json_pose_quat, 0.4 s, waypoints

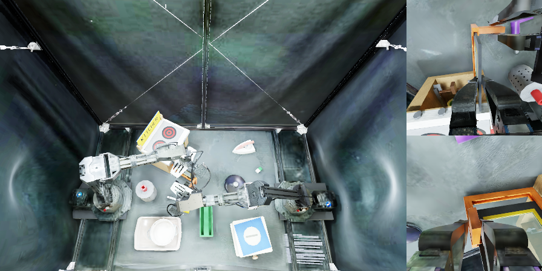R 61 59 93, 54 -15 -83, 52 83 19, 14. L 129 99 164, -1 2 -100, -85 53 2, 4. Camera -219 12 1231, 44 -1 -90, 1 -100 1
{"right": {"position": [0.061, 0.059, 0.093], "rotation": [0.294, 0.289, 0.911, 0.011], "gripper": 0.014}, "left": {"position": [0.129, 0.099, 0.164], "rotation": [0.003, -0.486, 0.874, 0.012], "gripper": 0.004}}

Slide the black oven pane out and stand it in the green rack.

{"right": {"gripper": 0.006}, "left": {"position": [0.129, 0.097, 0.236], "rotation": [0.000, -0.487, 0.874, -0.001], "gripper": 0.000}}
